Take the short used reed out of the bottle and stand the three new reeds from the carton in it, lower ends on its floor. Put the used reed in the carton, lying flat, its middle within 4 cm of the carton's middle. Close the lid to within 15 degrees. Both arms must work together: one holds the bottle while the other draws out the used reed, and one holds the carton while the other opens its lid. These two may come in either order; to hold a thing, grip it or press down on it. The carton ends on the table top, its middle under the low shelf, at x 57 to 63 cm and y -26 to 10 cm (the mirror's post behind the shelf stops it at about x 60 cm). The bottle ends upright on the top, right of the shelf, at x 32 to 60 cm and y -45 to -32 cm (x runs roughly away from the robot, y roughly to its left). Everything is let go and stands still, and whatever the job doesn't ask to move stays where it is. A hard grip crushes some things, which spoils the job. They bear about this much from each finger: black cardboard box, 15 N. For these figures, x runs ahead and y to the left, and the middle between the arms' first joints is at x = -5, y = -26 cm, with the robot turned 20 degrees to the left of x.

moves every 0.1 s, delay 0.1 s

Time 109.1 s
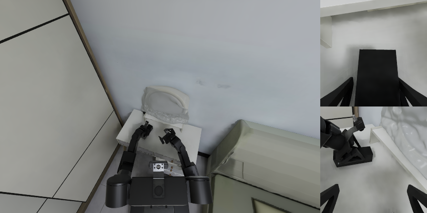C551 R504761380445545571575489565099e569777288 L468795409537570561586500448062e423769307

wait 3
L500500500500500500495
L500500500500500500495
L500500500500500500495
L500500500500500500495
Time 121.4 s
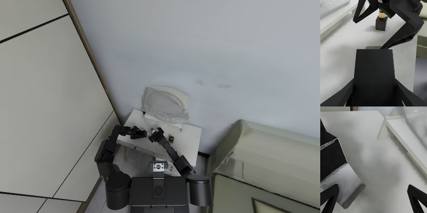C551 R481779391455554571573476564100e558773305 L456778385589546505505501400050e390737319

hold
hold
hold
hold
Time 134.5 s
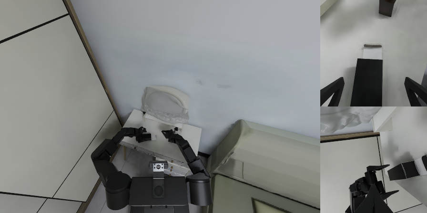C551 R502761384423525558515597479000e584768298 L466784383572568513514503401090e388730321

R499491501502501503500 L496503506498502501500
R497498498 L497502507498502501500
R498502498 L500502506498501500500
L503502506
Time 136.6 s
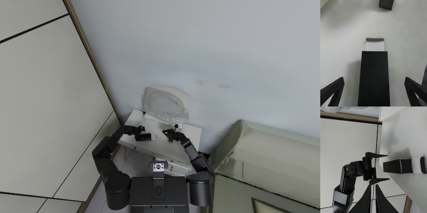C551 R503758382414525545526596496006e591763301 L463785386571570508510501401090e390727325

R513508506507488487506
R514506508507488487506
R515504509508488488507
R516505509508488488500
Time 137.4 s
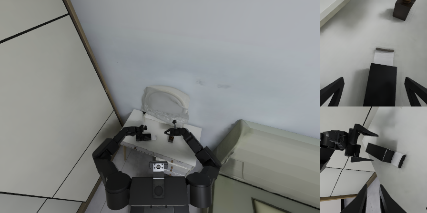C551 R508762380412545516547581536018e600748312 L470784386571568519523503403090e389731322

R512503506507489490500 L523496490504484495500
R513501510505494492500 L521493483503493495500
R515501512505495492507 L524498478502494496500
R515505507507490489507 L527496488505485495500
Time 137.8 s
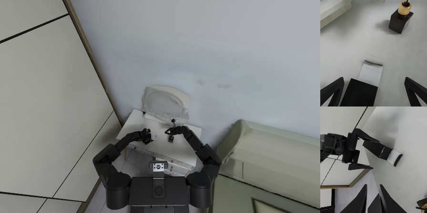C551 R509762380414550509548574547018e600745315 L478784382571563531537504407090e389738316

R513503509505495492500 L529494482503493494500
R514501510505495492500 L537496475501495493500
R514504506507490490500 L531494487504486494500
R513501510505495492500 L527494485503493494500e518529484
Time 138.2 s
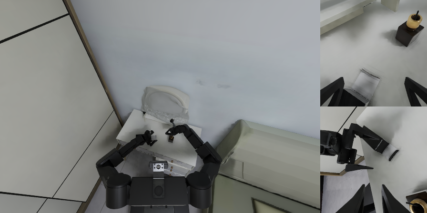C551 R511764379419559500546563562024e600742319 L486784382564558551558508419090e394748311

R514501511505495492506 L533496478501494493500e524532482
R515505507507490489506 L527493490504484494500
R513503509505495492500 L525493487502491494500
R513501510505494493500 L532495481502493493500
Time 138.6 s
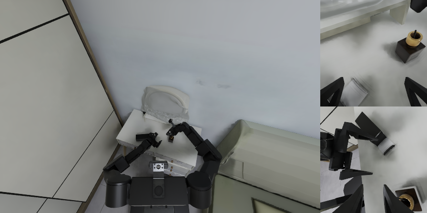C551 R514766379426567495543553573029e600738322 L497783378558551564571507430090e404760306

R514505507507489490500e503477513 L527496488504485495500
R512503510505495492500e504477512 L526501483500492494500
R515502510506495491500 L535499479500493493500
R518507507508491490500 L525497488503485495500
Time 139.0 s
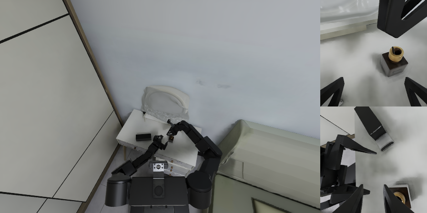C551 R514767379432573491537544581029e600733326 L507781375551545573580504441090e416769302

R514504508504495493500 L526501485500491495500
R512503509504494492500e501478512 L528509484501492495495
R512504508508489490500e499474515 L517514492504485496495
R514504510508491489500 L517531490502491496500
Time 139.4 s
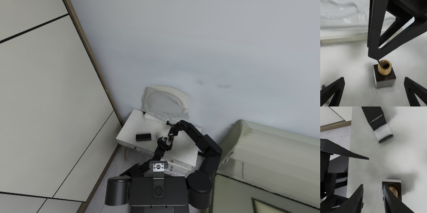C551 R517770379441580489529534589029e599729329 L515777373540535584590503456088e431775298

R512502509505495493500 L514534492503499496500
R510503507503496494500 L497537498503499500500
R508501508503497495500 L493534499502498502500
R505498509503498496500e500482508 L494528498501499501500
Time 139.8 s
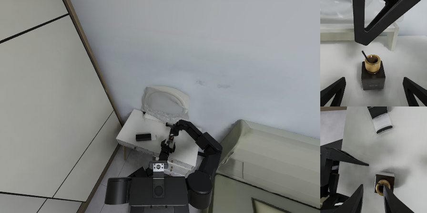C551 R520773379451587489520523595029e598725332 L522786371536524590593500463085e440779291

R504497507503499497500e500481508 L494521499501499500500
R509499507505495494500 L494514499
R511502506507491492500 L495510498
R510503507506493492500 L496505498
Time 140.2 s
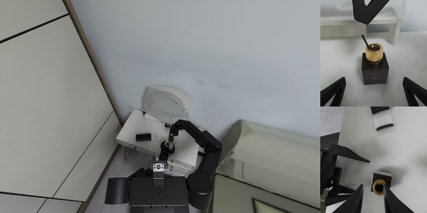C551 R521774380457590490513517598029e597721334 L522792371536522591593501463085e440779289

R508501509505493493500 L497505498
R506501508506491493500e494484510 L497505498
R507501509506493493500e495484509 L497504498
R508498507504497495500 L497503498
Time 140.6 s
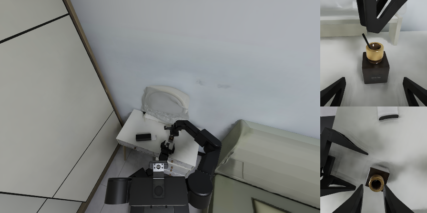C551 R523777380467594492501509600029e596719336 L521792371536523591593501463085e440779289

R504497507 L498501499
R504497506
R503496505
R504496506
R504496505
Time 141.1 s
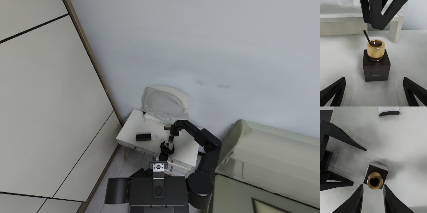C551 R523777380469595493499507600029e595717337 L521793371535523591593501464085e440779288

R503497506
R503498504
R502500502
hold
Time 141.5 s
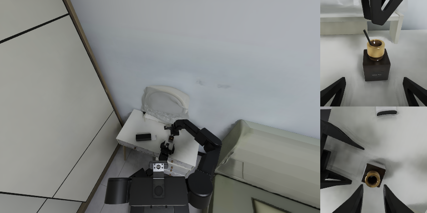C551 R524776381470595494499506600029e595716337 L521793371535523591593500464085e440779288

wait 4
R499505499 L503502509500499500500
R497510499501500500500 L506504515
R495511497 L508504516500498500500
R493511495499500500495 L509498516
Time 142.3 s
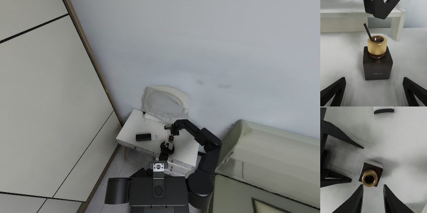C551 R524777383470595496500504600029e595716337 L521796372534524591593500464085e442779289

R492512494499499500495 L508497515
R493513492 L506499514500499500500
R494513492 L505498513
R495513492 L507497512
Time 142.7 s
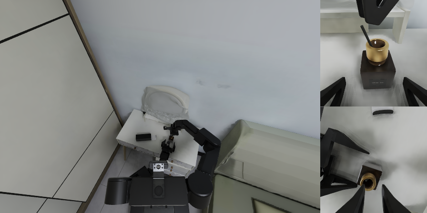C551 R523778383471596497499503600024e594717338 L523797376533524591594501466085e445779292

R495512493 L506496510501499499500
R495513493 L505497510501499500491e505494515
R495513493 L506497510501500500491e504494517
R495511492 L507494508503502501475
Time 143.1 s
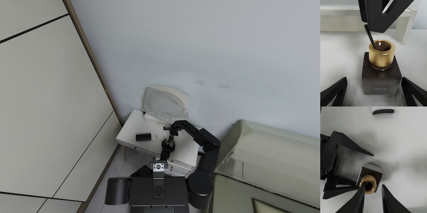C551 R522780383471596497499502600024e594718338 L523797379531525592595499468078e446778294

R496509492 L504497504501501501480
R496508493 L504500501500501501491
R496508493 L504499501
R496508493 L504498501
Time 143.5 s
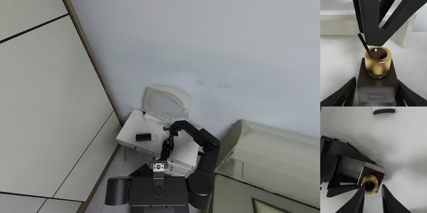C551 R522780382471596497499503600024e594719338 L524796381531524592595500468054e446777296

R496508493 L504498501
R497506495499500501494 L503497502501500500482
R498502498500500501494 L502498501500500500482
L503499500500500500491
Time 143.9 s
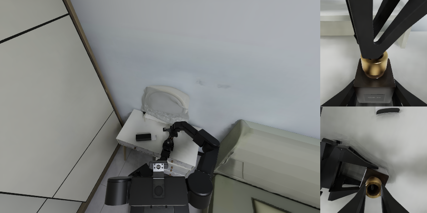C551 R522783381471596496499504600020e593720337 L524796381532523592595501467046e447777296

L503498500500500499491
L502499500500500499491
hold
hold
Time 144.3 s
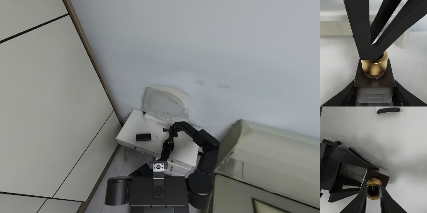C551 R522783381471595496499504600018e593720337 L525796381532524592595500467046e447777297

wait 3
R499499500
R498499500
R498499500501500500482
R498499500501500500482
R498499499500499500495
R498499499
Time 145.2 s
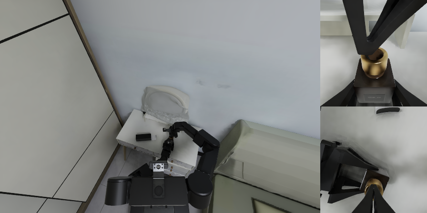C551 R521783381471596496500504600001e593720337 L525796381532523592595500467046e447777297

R498498500
R498499500
R499492500501500509499
R500485500501500516499
R501475499501501513499 L502499499
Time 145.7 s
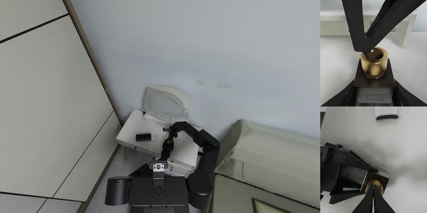C551 R520781381463593497499503600001e594720337 L524796381531523592595500468046e447777297

R500468500501501506499 Le497497506
R496461501501500503499 Le497497507
R494457504
R493463504503498501499 L495501503
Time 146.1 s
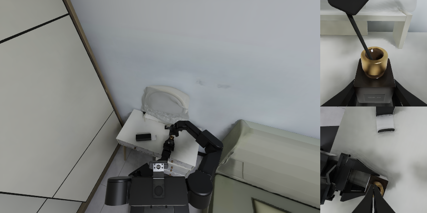C551 R519771380455589495501506600001e598719334 L526796380532524592594499467046e447776298

R496472504500503503499 L496500503
R498477504495508506499 L496501502
R501479505494511507499 L497501501500500501535
R505481508494514508499 L497501500500500501535
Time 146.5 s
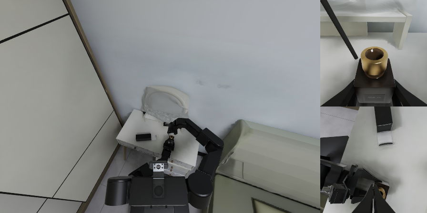C551 R515762380448585494506511599001e599716335 L526796381532523592594499467050e447776298

R505483506493514509499 L497502500500500501525
R503486504492513509499 L498503499500500500506e496497506
R501493500492511508499 L495493487e489500500
R502497499493510506499 L493481477
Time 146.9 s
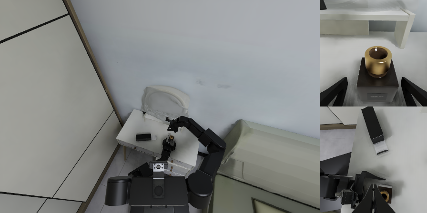C551 R514755382437577496523524594001e602716333 L524796380531524592595500468079e446776299

R502497500493509506499 L492475471
R502496501493509507499e506512491 L493474471499502498500
R502498501493511507499e506513489 L491471476498503499500
R501500499494509507499 L490471486500502498500
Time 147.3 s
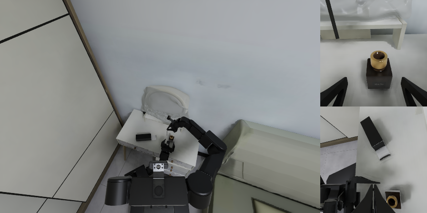C551 R513754383429570498533536587001e603719331 L520787373531525592594502467079e438776298

R501499498494509507499 L486481494498508500500
R502498501491513509499 L481492500495515504500
R502500499490513509499 L466494510497515506500
R501502499491513509499 L463494514497514506500
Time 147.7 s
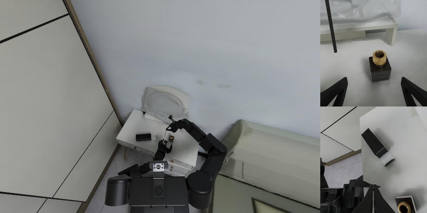C551 R511753383422563501540548578001e605723328 L517783369543531585589503454079e428773300

R499501499491513509499 L467495512496515505505
R500501498491513509499 L466493514497514505505e455471510
R500502498491512509499 L462495516497513506500e459470509
R500502498490512509499 L464497515496513505500
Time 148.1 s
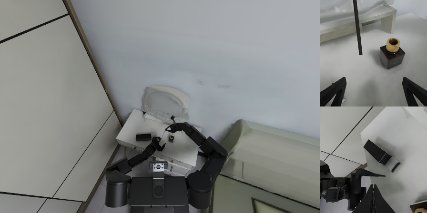C551 R509754383415551511547566559001e606729323 L503783373561542567572507431083e405760307

R499502500491513509499 L463498518497513507500
R498502499491513510499e500519486 L461500521496512507500
R497502498491513510499e498520486 L460503520496512507505
R495502498491512510499 L461505519496512508505
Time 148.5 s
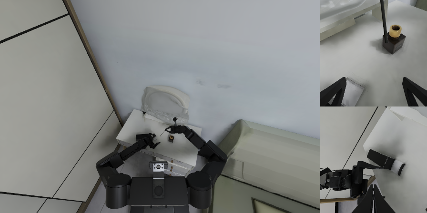C551 R509756384412542522547579538001e606735318 L491782376571551548552508415084e392746312

R490499496491511510499 L461507518494512508500
R491498498491512511499 L462507518494512508500
R492499497491511511499 L462507519495511508500
R493501498492510509499 L465506518495509506500
